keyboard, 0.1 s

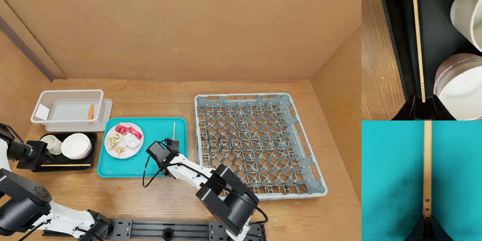R -39 824 227, 0 94 34, 100 1 -4, 6. L -532 712 202, 7 99 9, 7 -9 99, 16. Camera 842, 0 88 47, 100 0 0

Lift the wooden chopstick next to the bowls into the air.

R> d1 r17 s1 x6 L> d19 r5 k1 e1
